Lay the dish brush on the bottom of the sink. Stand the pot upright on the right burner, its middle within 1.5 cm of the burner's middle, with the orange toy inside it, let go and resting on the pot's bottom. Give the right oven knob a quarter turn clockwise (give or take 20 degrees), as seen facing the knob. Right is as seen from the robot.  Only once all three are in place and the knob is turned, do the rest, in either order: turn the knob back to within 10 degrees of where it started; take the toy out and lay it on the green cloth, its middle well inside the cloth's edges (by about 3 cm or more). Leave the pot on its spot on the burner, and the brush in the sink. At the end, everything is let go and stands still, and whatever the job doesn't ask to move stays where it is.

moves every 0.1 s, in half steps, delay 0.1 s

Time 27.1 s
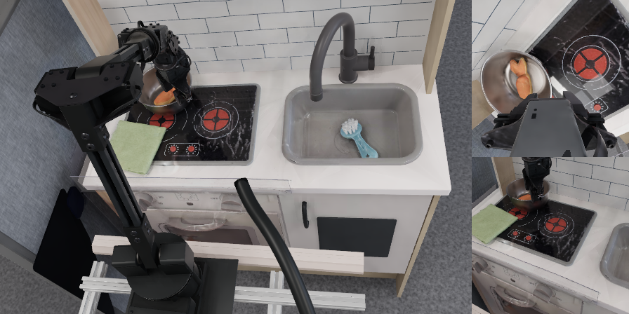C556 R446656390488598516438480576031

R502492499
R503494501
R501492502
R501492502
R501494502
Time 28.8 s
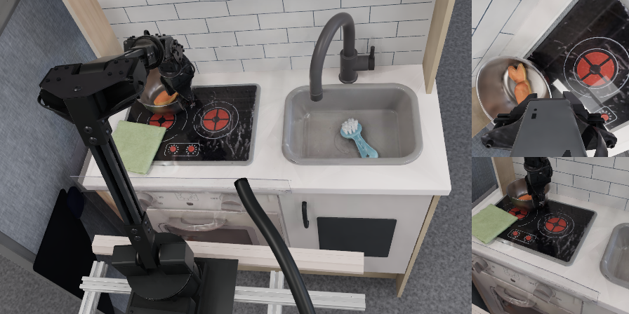C556 R446662391488597521441476577031

R491514497497498499470
R493508497497498499483
R493508497
R492506496
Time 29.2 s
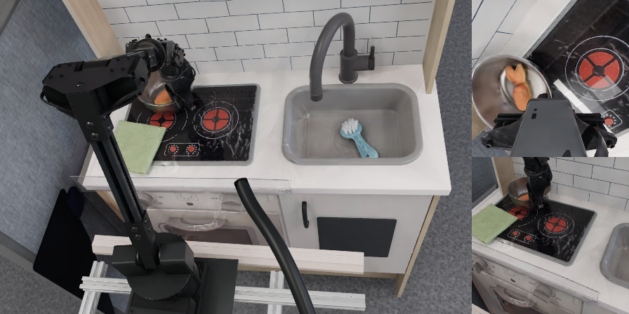C556 R445664392487597521441476577006

R493506497
R494466502
R497424507
R500438507
R500462514509498499496
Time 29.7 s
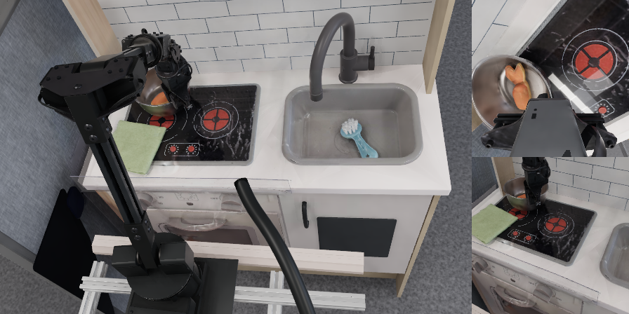C556 R444660390487598515440480578006

R502484506
R502490503
R502488506
R501488504
R501492504
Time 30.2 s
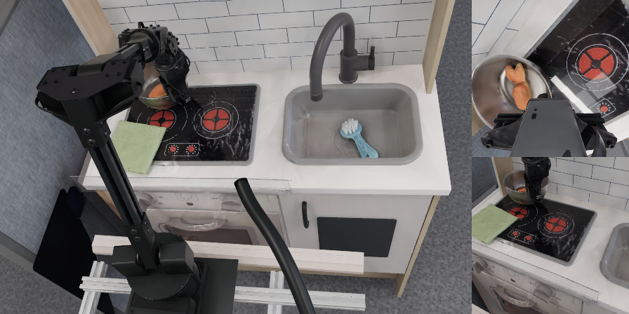C556 R444658391487598517440478577006

R501494504
R501496502
hold
hold
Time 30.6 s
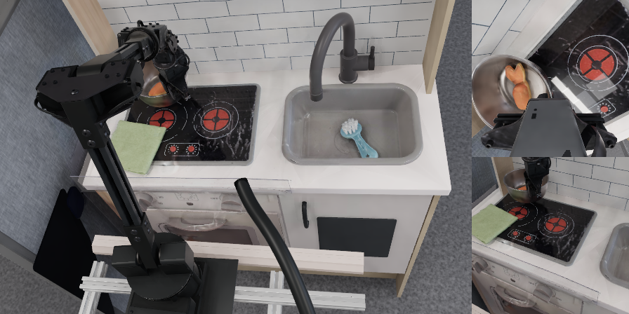C556 R445657392487597518440478577006

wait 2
R514504485498516501496
R530508472500532500496
R532510466500536500496
R531510467500538500496
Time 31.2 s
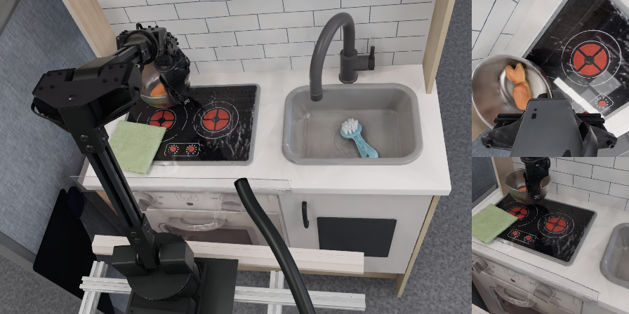C556 R446657389489598519449478583006

R528506471502538499496
R526506470500538500496
R526506467500538500496
R527506469502538499496
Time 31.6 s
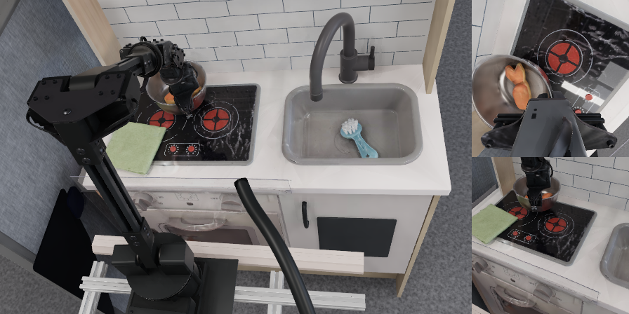C556 R451658383494598521473479594006

R527506469502538499496
R526506470501536502496
R524508469501536502496
R527506469502538499496
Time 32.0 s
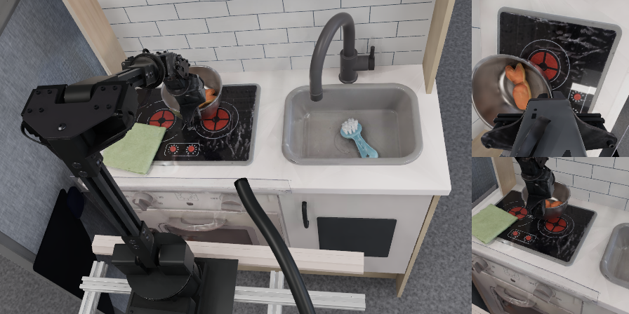C556 R455658377499598522498478598006

R522516472500530500496
R515522483500520500496
R511526485500514500496
R510524486500510500496
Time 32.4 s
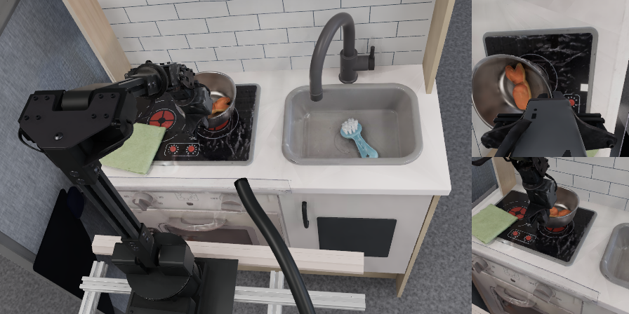C556 R458660374504597523515477596006

R506518488498508501496
R505516494
R505520497
R504524495
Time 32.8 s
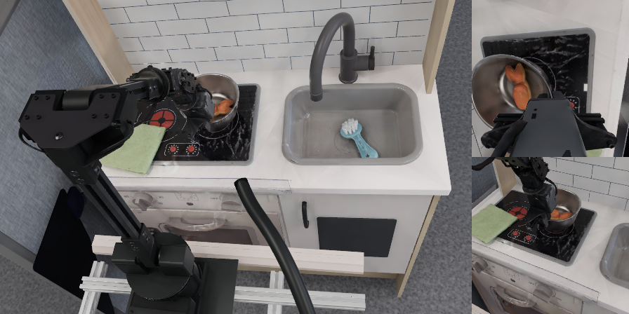C556 R459661373505597524518475595006

R504526492
R504520492
R504514492497502499522
R504510492498502501522
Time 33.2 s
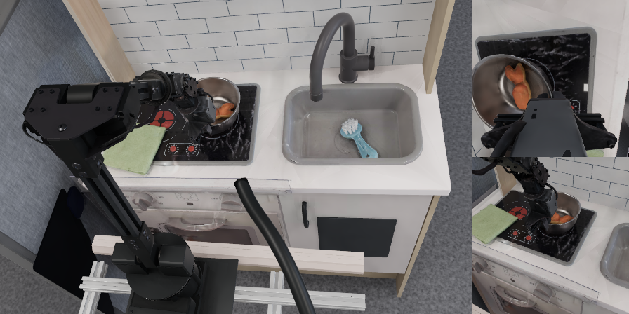C556 R459664373505597524518476595008

R503510493498502501516
R503510493
R504510492
R503508493
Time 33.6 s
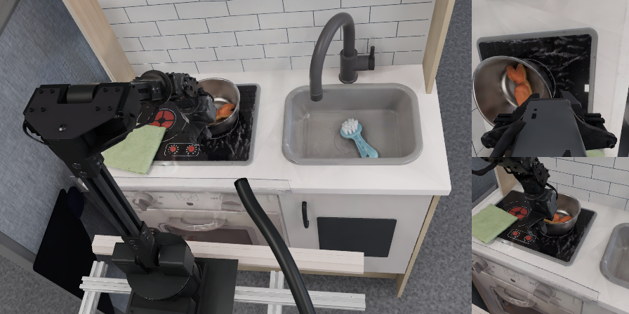C556 R459664373505597524518475595026

R501506497
R499504498
hold
hold
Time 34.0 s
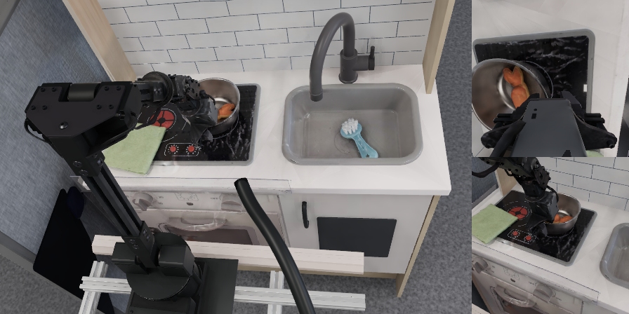C556 R459665373505597524519476595026

hold
R495474503
R492448506
R498434489501506502500
R504424481507510503500
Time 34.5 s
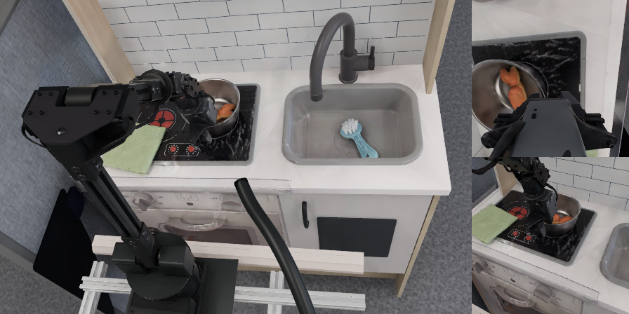C556 R459661371505598520521480596026

R511450466505520507500
R515480455501532509500
R520498448497538509500
R521500449498538511500
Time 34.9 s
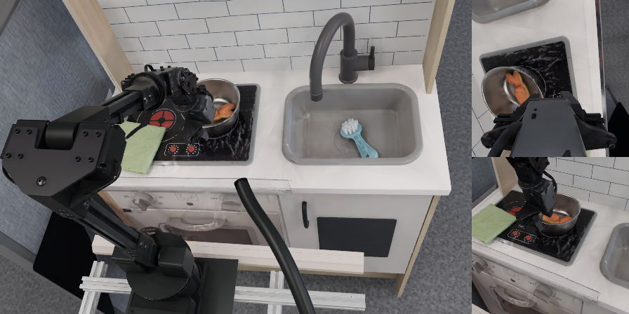C556 R461654365504598522535478591026

R519498450498536511500
R519498450498536511500
R518500451498538511500
R515502451498540511500
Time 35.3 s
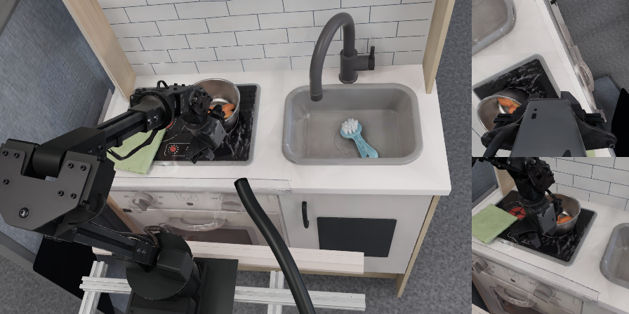C556 R465655355501598520558483580026

R510506452500538510525
R509510453501536512525
R507512454504538512514
R505514455505538511500
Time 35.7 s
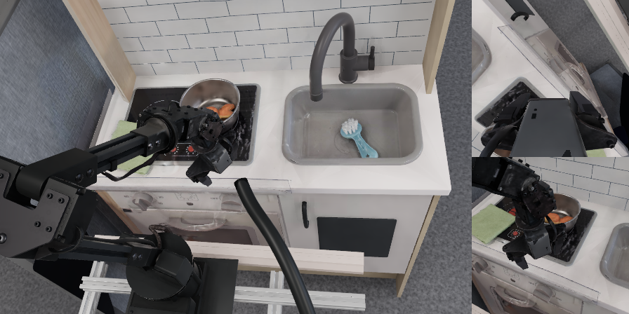C556 R467657345498598518578490562049

R503518459505538511500
R502520464505538511500
R501530473506536508500
R500538478507536507500
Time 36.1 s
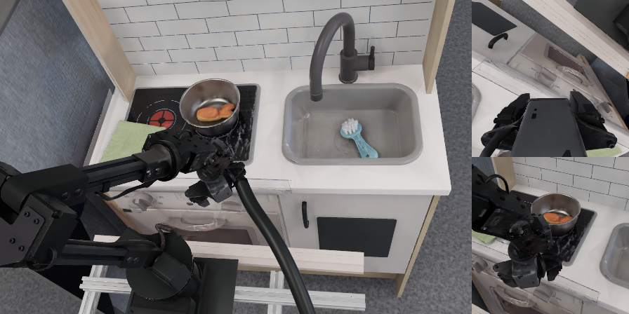C556 R467662337495597522592496539050

R494550492506536505500
R491562501506538505500
R487564506503532505500
R486550505500522507500
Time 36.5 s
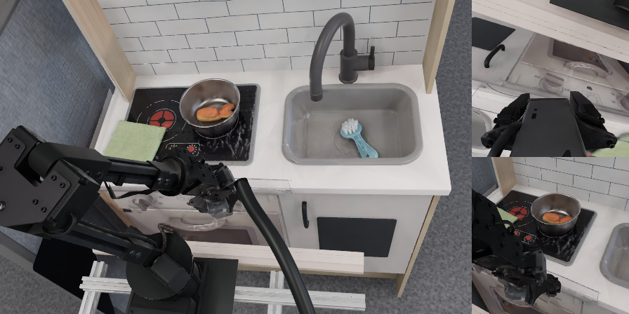C556 R467671337501595533599495512050

R488534501496510505500
R492528503498510504500
R495522503501508502500
R493514500
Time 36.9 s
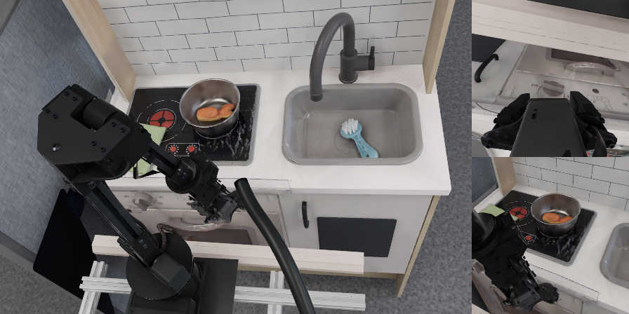C556 R467678338503595532600497501050

R492516506502508503500
R495518513504510502500
R494522512502508503500
R495518513504504502500
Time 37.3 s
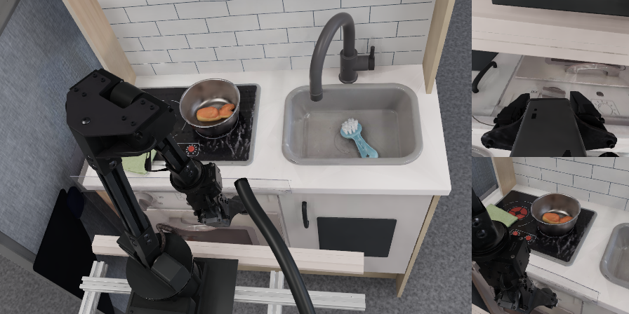C556 R466682338504595532600498494050

R496514512504504502500
R499512513504504499500
R500512514504506499500
R497514514504504499500
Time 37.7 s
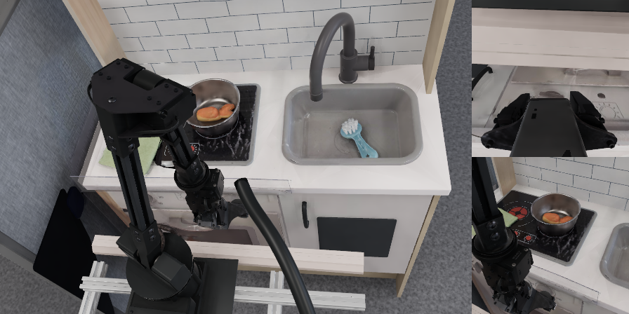C556 R465685339503595532599500489050

R500508514
R502504513
R504498512
R505498514
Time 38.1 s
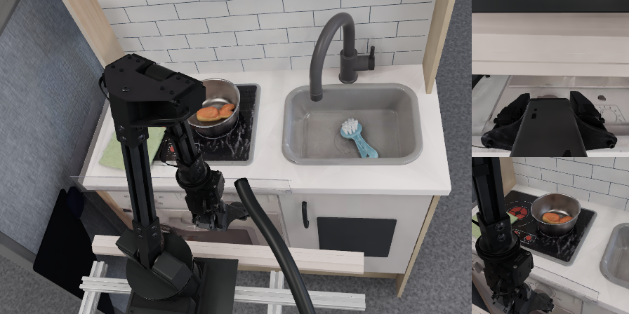C556 R465687339503595532599501487050

R505498514
R504498512
R501498509
R502498506
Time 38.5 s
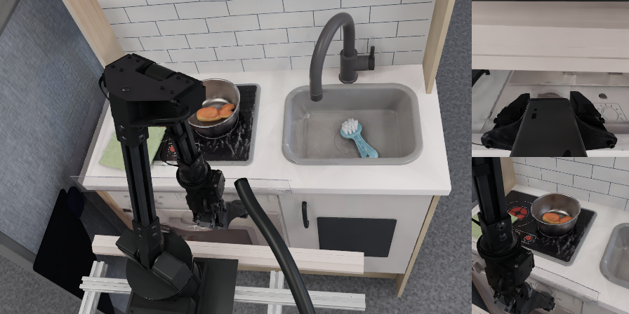C556 R465686340504594533599500487050

R502500503
R501500502
hold
hold
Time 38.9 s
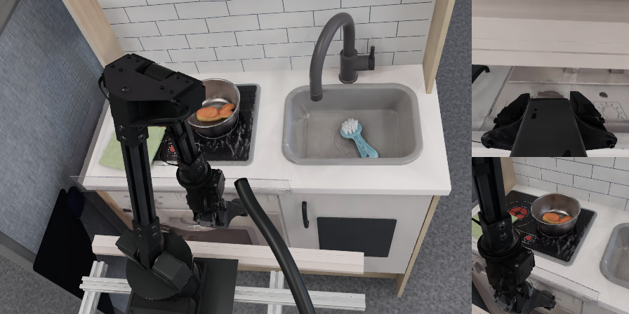C556 R465686341504594534599500488050

hold
R499514506
R500524510
R498522508
R499518506
R499516506
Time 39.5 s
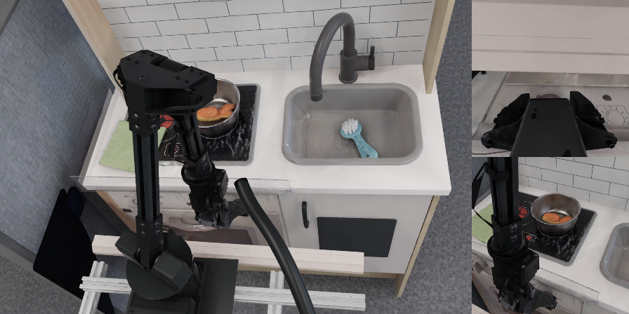C556 R465690342504594534599500488050

R499516506
R499516506
R498512504
R498506501498500501493
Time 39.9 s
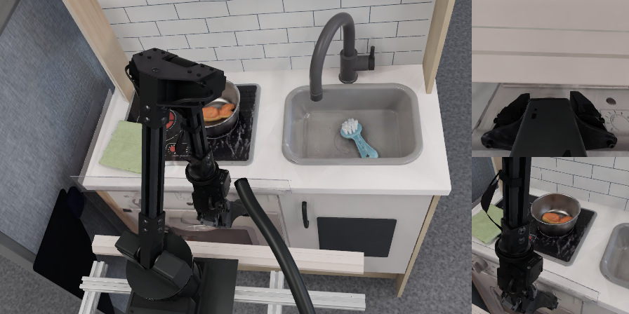C556 R465693343504594534599500488050

R499500503500500500493
R501500502500500500486
R500500500500500500486
R497500499500498500486
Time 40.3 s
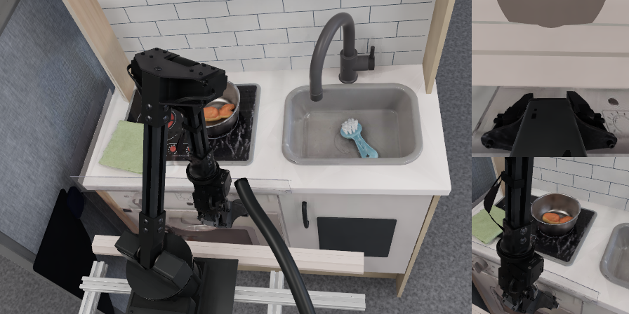C556 R466693344505594534599500486041

R497500499498498501493
R498500501500498500493
R500498500504498517493
R502498499504500534490
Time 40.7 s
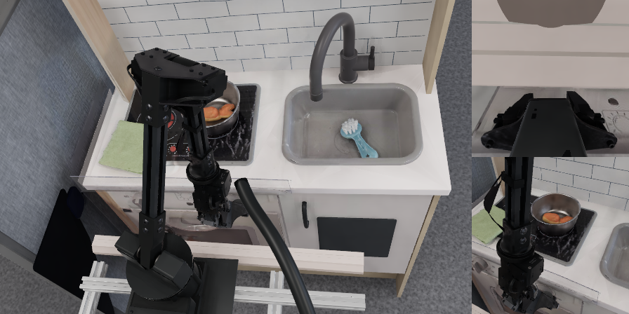C556 R465693344502594535599503486041

R503498498504500538490
R503500498505498535490
R503500498505500535490
R503500498505500535490
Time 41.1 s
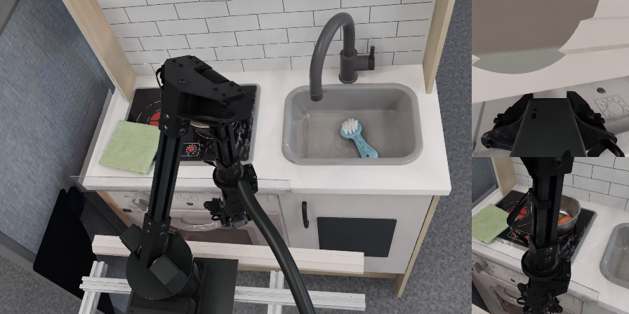C556 R465693344477590537595530487041

R504500495506500537490
R502500496507500539490
R502500496506500537490
R505500497506500537490
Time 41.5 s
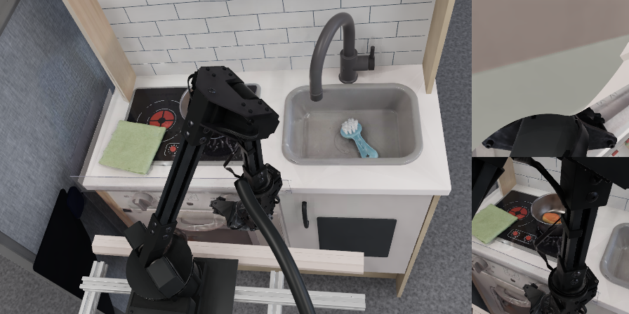C556 R464693344453579540583555488041

R505502497506500537490
R502502496507500539490
R504502495506500537490
R504502495506500537490
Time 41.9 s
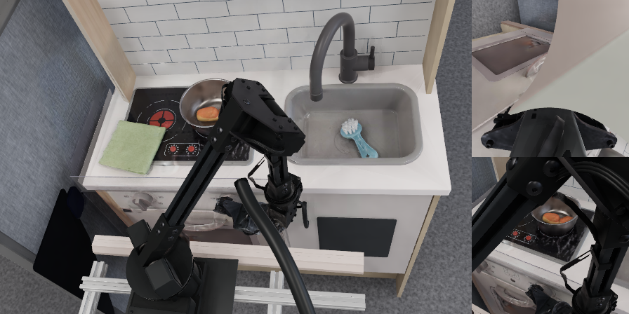C556 R463692344433561542564577491041

R505502497506500537490
R505502497507500539490
R504502495508502536490
R504502495508502536490
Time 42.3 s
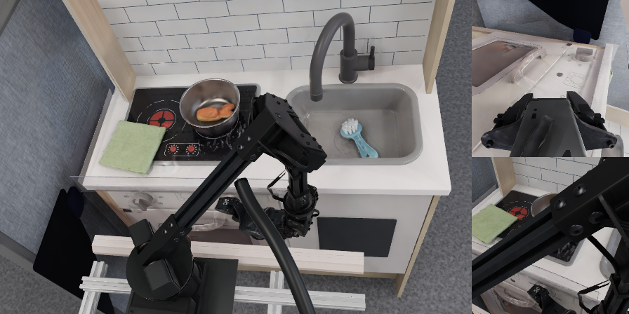C556 R463691344418538543539592494041

R505502497506502537490
R504502495507502539490
R504504495507502539490
R504504495506502537490
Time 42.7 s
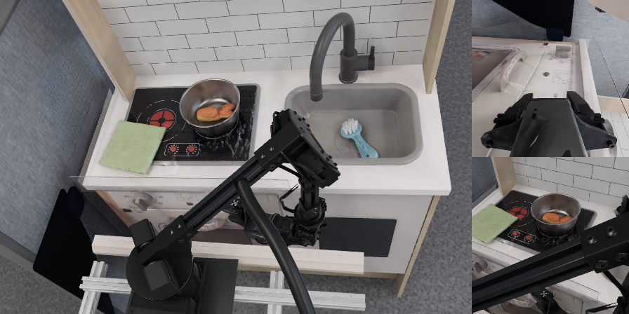C556 R463691344411512544512599497041

R504504495505502521514
R504506495503502505508
R505504497500502500506
R504502499
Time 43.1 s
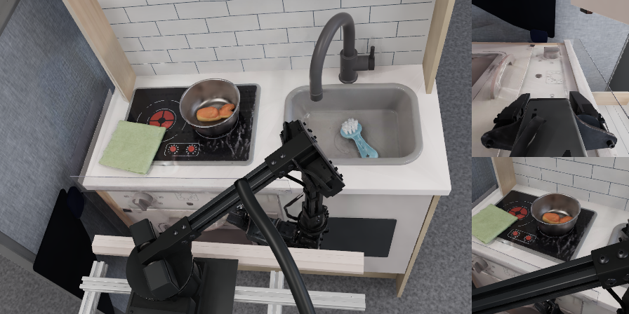C556 R463691343410499543499600500048

R503502498
R504502499
R504502499
hold
hold
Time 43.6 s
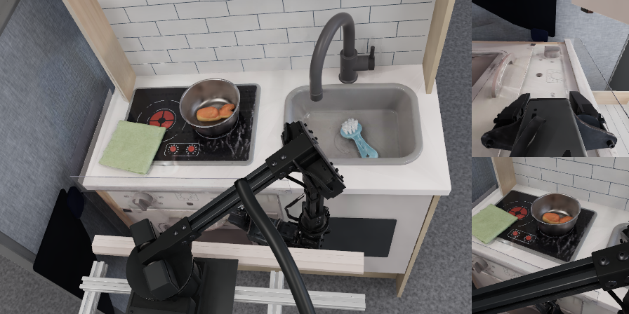C556 R463691343410499544499600500048

hold
hold
R500500500500500500493
R500500500500500500493
R500500500500500500486
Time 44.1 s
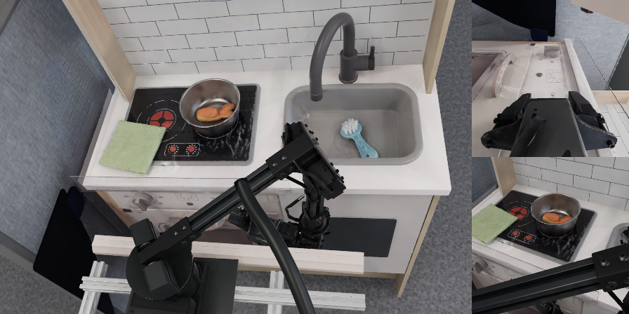C556 R463691343410498544498600501045

R500502500499502498486
R500504500501500497486
R500502500499500498493
R500502500499500498493
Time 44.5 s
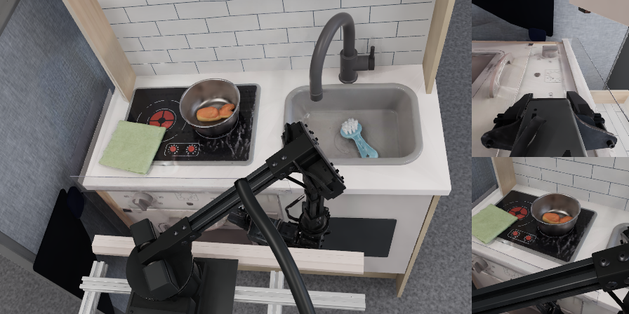C556 R463690343410497544497600501041

R497502502498500482493
R494500502496500466490
R497500502495500457490
R497502502496500459490
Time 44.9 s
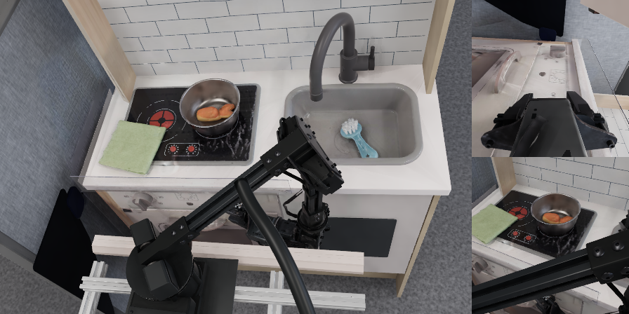C556 R463691343411511545512599499041

R497502502494500460490
R498502501494498460490
R498502501494498460490
R498502501493498458490
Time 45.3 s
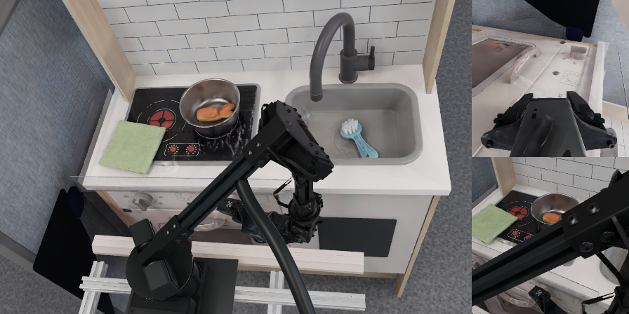C556 R463691343419536546539592496041

R498502501493498458490
R499502503494498460490
R498502501494498460490
R498502501494498460490
